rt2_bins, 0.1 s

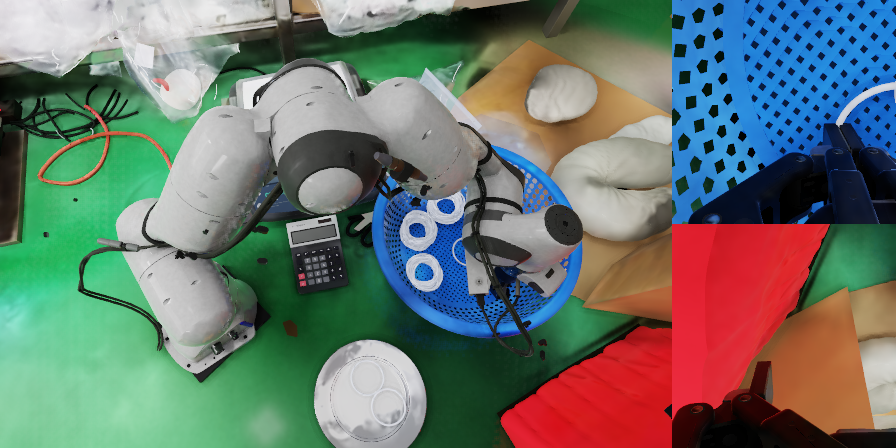R 348 -361 399, 48 -2 -88, -1 100 -3, 89. L 476 -76 23, -1 1 -100, 73 69 0, 5. Camera 55 3 963, 26 27 -93, 71 -71 0

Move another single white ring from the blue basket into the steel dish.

0 128 128 128 128 128 128 0 128 128 137 128 128 128 255
